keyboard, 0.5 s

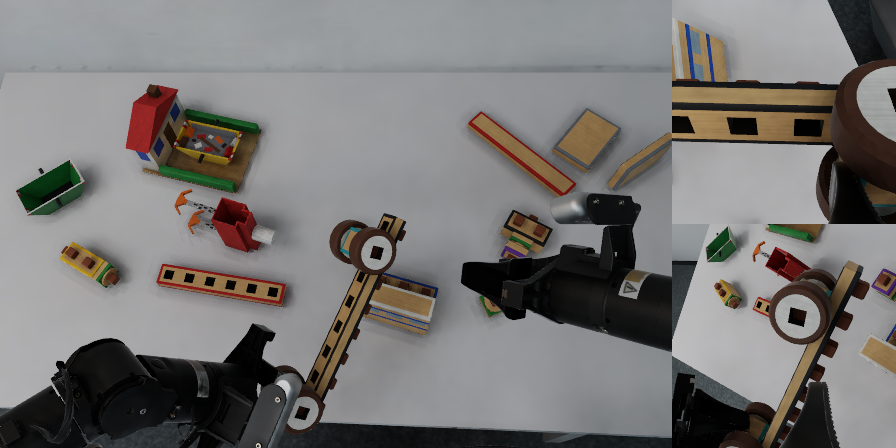R 121 563 202, -68 59 43, 72 63 28, 51. L -104 693 106, 49 86 10, -43 34 -84, 31. Camera 849, -5 91 41, 100 6 0

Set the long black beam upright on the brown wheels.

R> a44 r6 w26 k10 q4 j8 x1 L> d18 r24 w15 k11 q14 l11 x31
